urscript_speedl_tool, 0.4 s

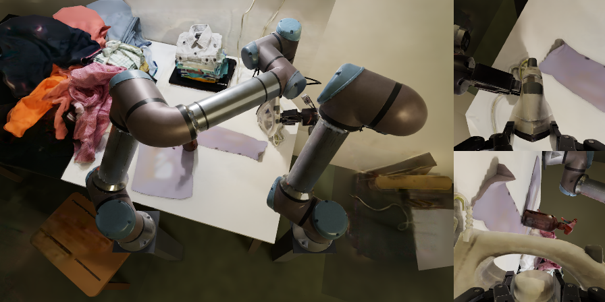R 195 941 655, -99 15 5, -16 -96 -24, 48. L 178 825 689, 0 100 0, -98 0 -18, 44. Camera 1053, -2 88 47, 100 2 0

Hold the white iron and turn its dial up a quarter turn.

speedl(in_tool([-0.002, -0.002, -0.007, -0.18, 0.01, 0.03]), a=5) # right
rq_move(71) # right
speedl(in_tool([-0.002, 0.000, -0.003, 0.00, 0.00, 0.00]), a=5) # left
rq_move(242) # left
